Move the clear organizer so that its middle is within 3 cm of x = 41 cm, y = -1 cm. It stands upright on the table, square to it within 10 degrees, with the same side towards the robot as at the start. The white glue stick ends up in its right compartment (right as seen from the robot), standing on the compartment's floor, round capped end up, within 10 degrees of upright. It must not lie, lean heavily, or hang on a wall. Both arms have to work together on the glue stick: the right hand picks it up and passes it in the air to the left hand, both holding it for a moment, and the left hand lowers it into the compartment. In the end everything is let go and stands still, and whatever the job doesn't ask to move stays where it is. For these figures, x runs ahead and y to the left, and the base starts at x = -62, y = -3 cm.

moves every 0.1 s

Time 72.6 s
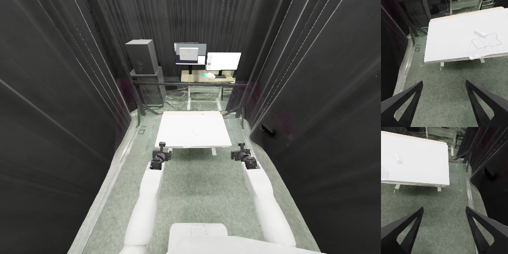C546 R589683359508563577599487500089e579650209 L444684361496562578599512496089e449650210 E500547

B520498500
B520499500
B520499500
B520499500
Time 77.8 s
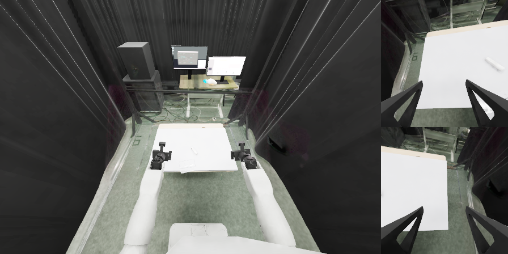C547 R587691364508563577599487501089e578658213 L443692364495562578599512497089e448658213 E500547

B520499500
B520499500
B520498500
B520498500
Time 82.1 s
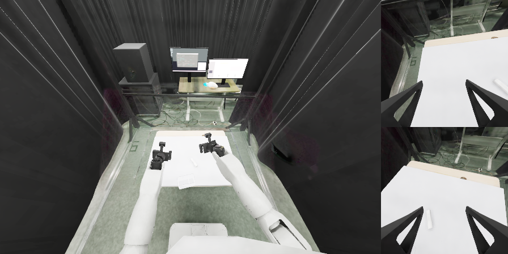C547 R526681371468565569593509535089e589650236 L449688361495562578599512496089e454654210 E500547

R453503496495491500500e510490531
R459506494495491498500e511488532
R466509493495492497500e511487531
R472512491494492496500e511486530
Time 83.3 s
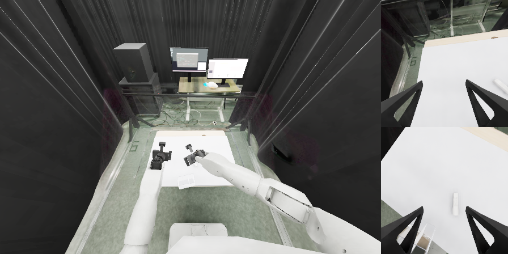C547 R501703353467587537582507556089e600635264 L449688361495562578599512496089e454654210 E500547

R521517497496499492500e510486517
R521515498497500492500e509487515
R520513499497500494500e508488513
R518511500497500495500e507490511
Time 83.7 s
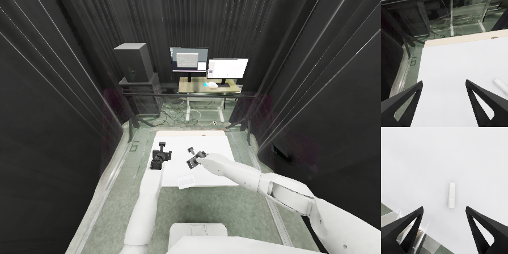C547 R507711349475592530582503557089e604631270 L449688361495562578599512496089e454654210 E500547

R517508501498501495500e506492508
R513505502499501496500e504494506
R507503501e502496504
R504501501e501498502
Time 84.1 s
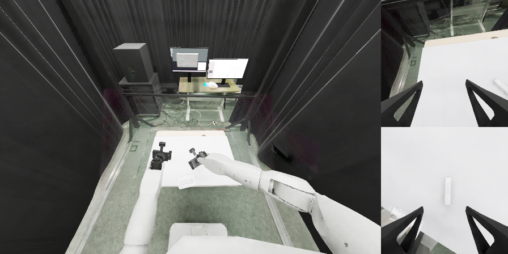C547 R512713349480594528582500557089e606628272 L449688361495562578599512496089e454654210 E500547

R503500502
R503500502
R502500502
R502500501
R502500501
hold
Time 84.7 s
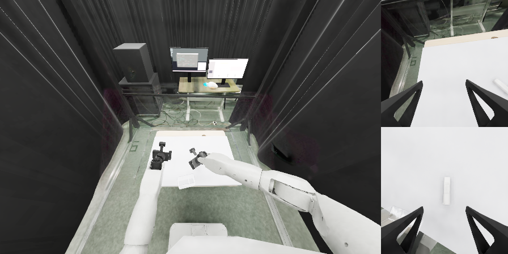C547 R512713349480594528582500557089e606628272 L449688361495562578599512496089e454654210 E500547

hold
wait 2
R499504502500500500494 L503501497499502501500
R498508505499500500494 L506501494498505501500
R495515511499500500488 L513503487495510503500
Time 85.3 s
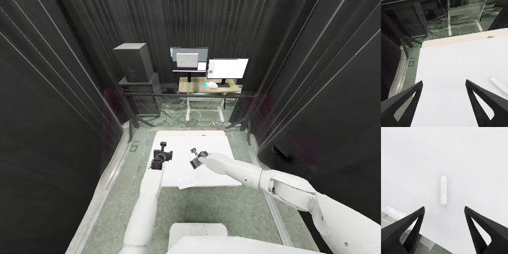C547 R515716351482594527583500556082e605627273 L453687360499563577599512491089e452654209 E500547

R490518516500500500488e480492519 L512504481493513505500
R484520517501500500488e474492521 L513505477491516506500
R484518521501500501488 L512504477491516507500
R486516523501501501488 L512503478492516507500
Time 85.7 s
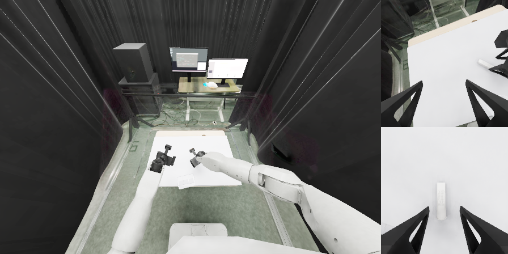C547 R512725357482594527583500555062e596626279 L460689351511572568593516468089e438651207 E500547

R489518517501501500488 L513503478492516507500
R490516509500500500490 L514504477492517507500
R490514503500499500494e481498507 L513503479492517507500
R493510501e488497506 L511502480492516506500
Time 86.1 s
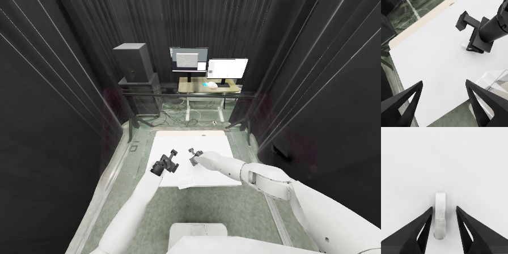C547 R510732360483594528584499555050e588626281 L468693341520581556583517447089e425647207 E500547

R494504503 L511499483493516506500
R500500500500500500500 L500500500500500500500 B500500500
R500500500500500500500 L500500500500500500500
R496494495 L505502497
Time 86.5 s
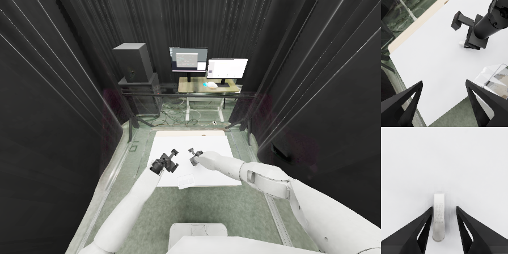C547 R510732361483594528584499555049e588625282 L470691339522583551576517438089e419644210 E500547

R496495496 L512506490497504499500
R498498498e502500499 L497500500
L496499502
L498500501
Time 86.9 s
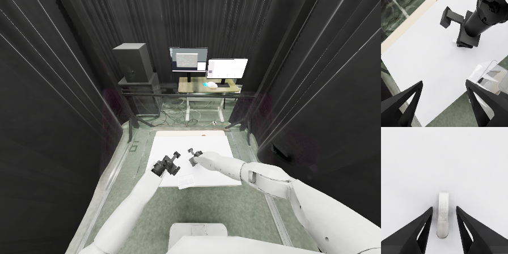C547 R509731360482594528583499556049e589625282 L472693336524584548575515436089e418644210 E500547

hold
hold
R499501500500500500495 L501500498499501501500
R498501502500501500495 L503501497499503501500
R495500504500502501495 L506501493497506502500
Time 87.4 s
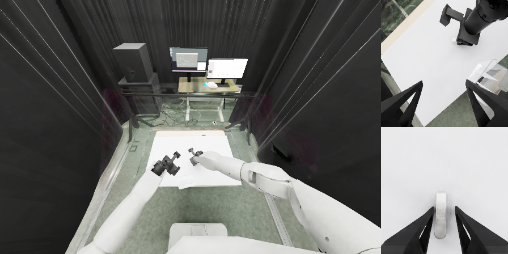C547 R510731361483594528584499554044e588625282 L472693336524585547574515434089e416643211 E500547

R493500506 L510501489496509503500
R491500504500501501500 L510500488496511504500
R490499502 L507499490496511505500
R492500500500500501494 L506499490496510505500
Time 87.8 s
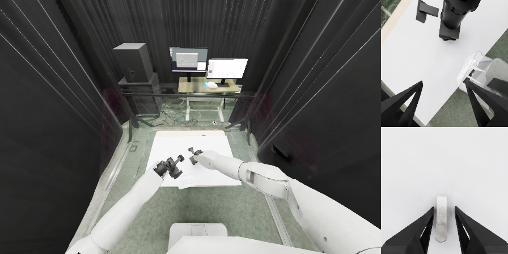C547 R509732362484594529585499553042e586626282 L478694330527589536562513423089e410639216 E500547

R495500500500501501494 L507499490496510504500
R497500499500500501488 L509500489495511504500
R497500499500500501488 L508500489495511505500
R497500500500500501488 L507498492496510505500e496496513
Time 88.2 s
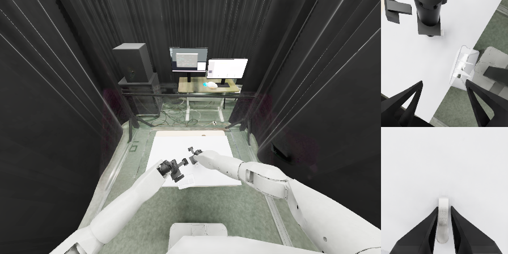C547 R509731363483594529585499552025e586625282 L482695324527593525548509413089e405636222 E500547

R497500499500500500488 L508498492497510504500
R498498500500500500488 L512500488496510503500
R498498499500500500488 L512500487495511504500
R499494500500500500494 L507498491496511505500
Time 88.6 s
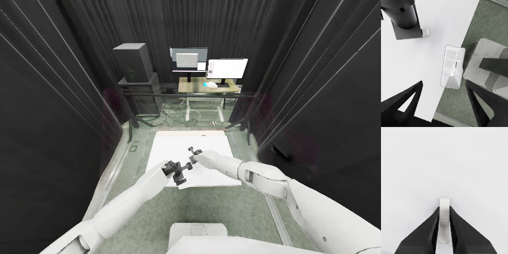C547 R509731363483594529585499552020e586625282 L487697317526596514534504406089e404634227 E500547

R499488500500500500494 L507496494497510504500e498497517
R504479497500501501494e522493505 L507497493497510504500e501500513
R511473497499502502504e531491504 L510499491497510503500
R528473499499504502500 L511501490496508502500
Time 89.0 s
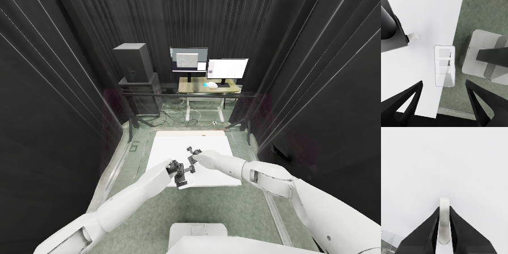C547 R506724359480594528585503552020e592624282 L490697312522597505521500402089e403632233 E500547

R537476498499507502500 L506498496498505502500
R540481492498508502500 L500496503
R535486488497506503500e541492493 L500497503e505507496
R525492488497504502500e531491496 Le507509492
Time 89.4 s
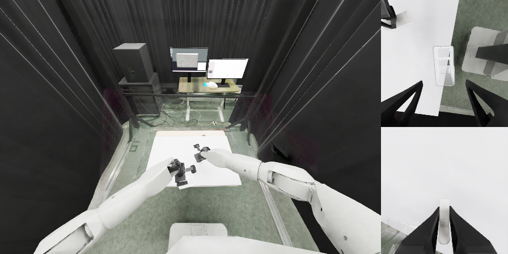C547 R519716357479594527590508544020e607621279 L490695314520598505518501402089e403632235 E500547

R521492493499504501500 L503501497
R517490497500504501500 L505503493
R512488497499503502500 L501501497
R511493496499502502500e516492501 Le507508492
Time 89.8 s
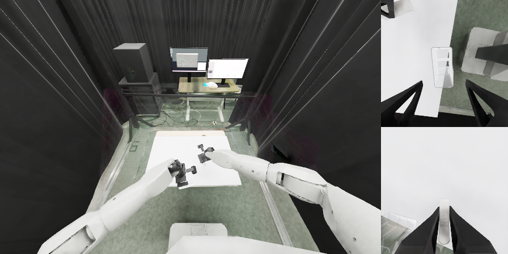C547 R524713355478594527591510540020e614620277 L490696313520598504518500402089e405634233 E500547

R511495497499502501500e514491502 Le509510491
R511496499 L503501498
R510493503500502500500 L503501495
R508492502500502501500 L498499501
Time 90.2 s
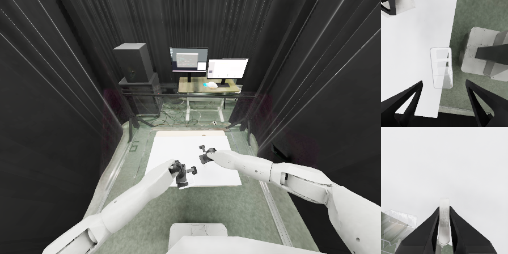C547 R527713353478594526592511538020e616618277 L491697312521598504517500402089e407635231 E500547

R508493500 L498497503e509509491
R509495499500502500500 L499498502e511511489
R507497500e507494503 L503500498
R503498501e505494504 L503501494
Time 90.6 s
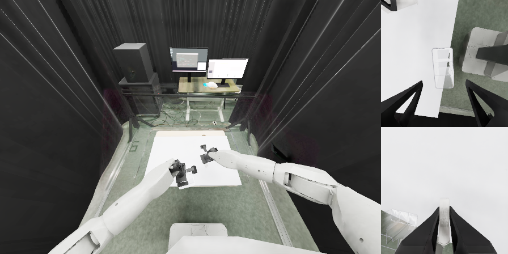C547 R529711353478594526592512537020e619617277 L492696312521598504517500402089e409638229 E500547

R502497503 L498498501
R501497503 L497496503
R501497503 L498497502
R501497502 L499499501
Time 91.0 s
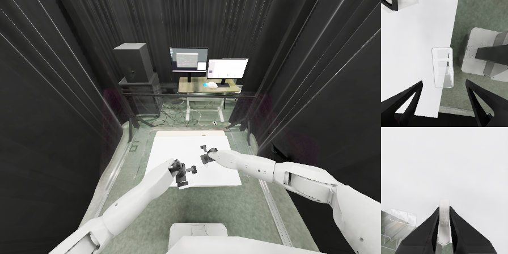C547 R529712352478594526592511537020e619616277 L491696313521598504518500402089e410638228 E500547

R501497502
R501498502
R501498501 L500498501
L500498501
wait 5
R501497497499502502500 L500504501
